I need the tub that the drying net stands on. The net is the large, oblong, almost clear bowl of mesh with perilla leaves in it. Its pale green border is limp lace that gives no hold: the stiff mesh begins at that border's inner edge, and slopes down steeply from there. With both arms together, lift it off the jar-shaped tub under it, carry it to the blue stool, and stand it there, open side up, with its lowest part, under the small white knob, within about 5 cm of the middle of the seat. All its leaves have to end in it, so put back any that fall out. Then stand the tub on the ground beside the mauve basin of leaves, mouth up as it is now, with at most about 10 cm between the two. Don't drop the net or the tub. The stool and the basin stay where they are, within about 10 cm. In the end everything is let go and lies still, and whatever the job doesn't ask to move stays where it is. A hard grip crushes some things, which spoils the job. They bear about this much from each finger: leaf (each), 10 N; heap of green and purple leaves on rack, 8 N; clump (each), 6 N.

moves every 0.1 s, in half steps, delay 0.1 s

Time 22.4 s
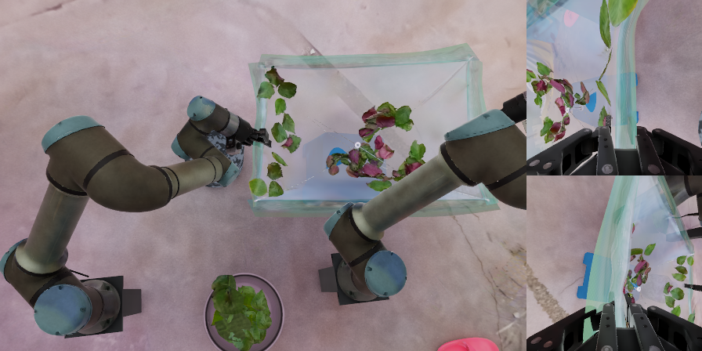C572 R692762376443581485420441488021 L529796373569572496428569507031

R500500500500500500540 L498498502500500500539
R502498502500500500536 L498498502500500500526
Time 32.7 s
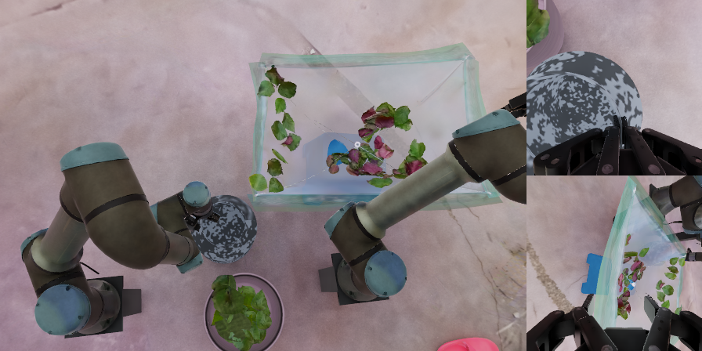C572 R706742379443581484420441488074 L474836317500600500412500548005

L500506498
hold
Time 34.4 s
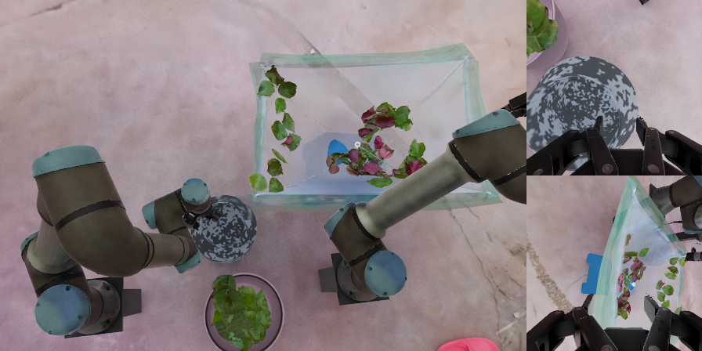C572 R706742379443581484420441488074 L474826316500600500412500548052

L500436500
L502454500
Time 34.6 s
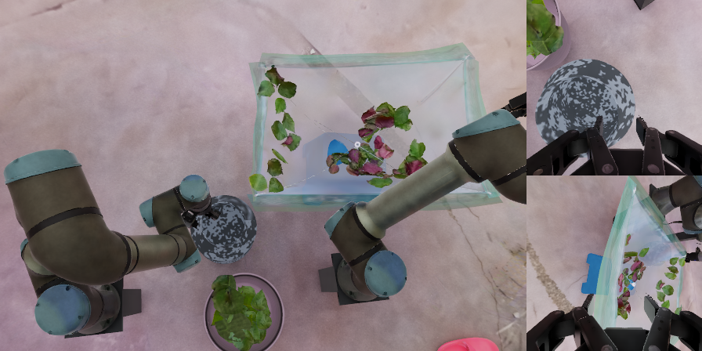C572 R706742379443581484420441488074 L474819316499600500412500548052

L502478500
L502490502
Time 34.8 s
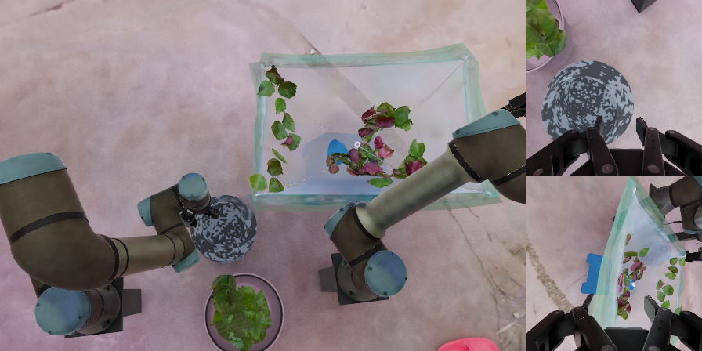C572 R706742379443581484420441488074 L474815316499600500412500548052

hold
hold
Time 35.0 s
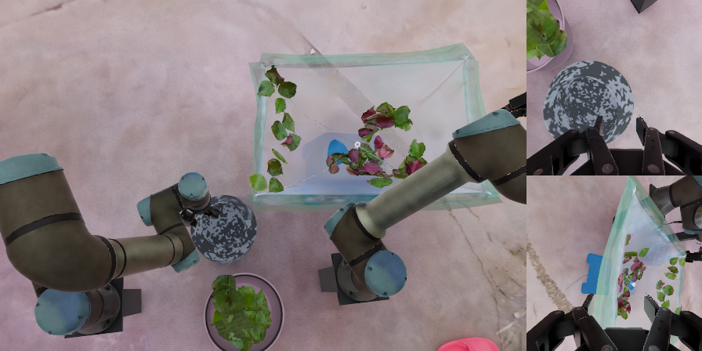C572 R706742379443581484420441488074 L474815316500600500412500548052

hold
hold
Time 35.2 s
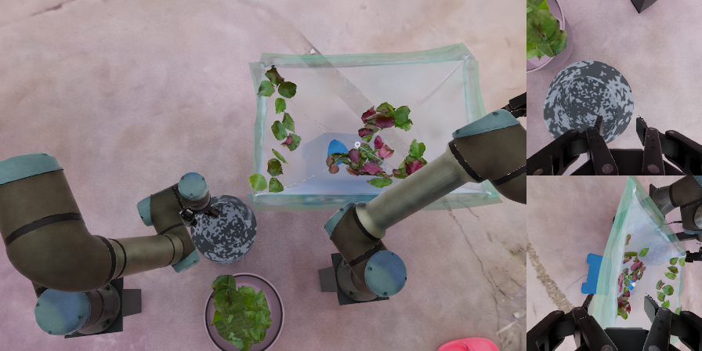C572 R706742379443581484420441488074 L474815316500600500412500548052

hold
hold
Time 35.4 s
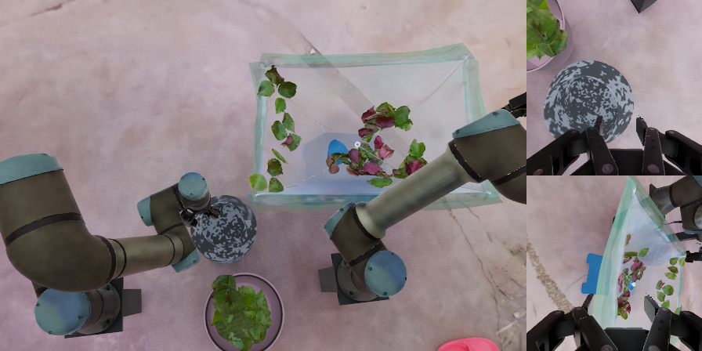C572 R706742379443581484420441488074 L474814316500600500412500548052

hold
hold
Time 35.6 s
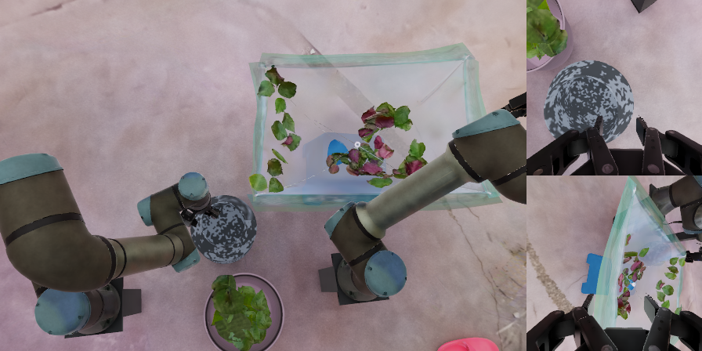C572 R706742379443581484420441488074 L474814317500600500412500548052

hold
hold
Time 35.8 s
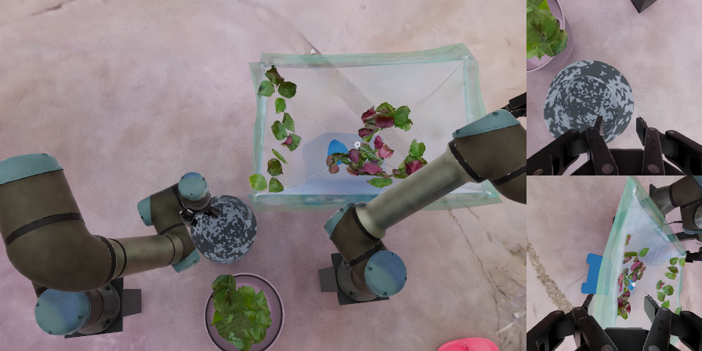C572 R706742379443581484420441488074 L474814317500600500412500548052

hold
hold
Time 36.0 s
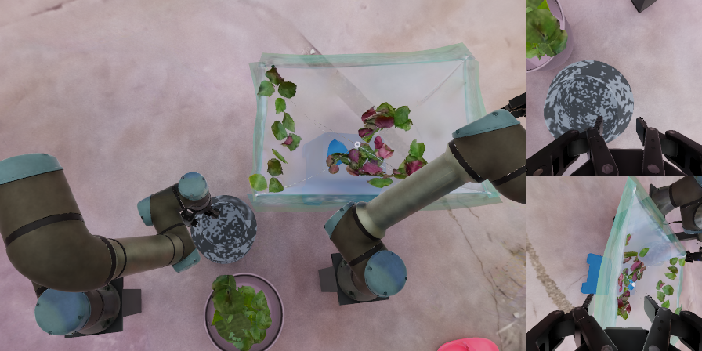C572 R706742379443581484420441488074 L474814317500600500412500548052

done
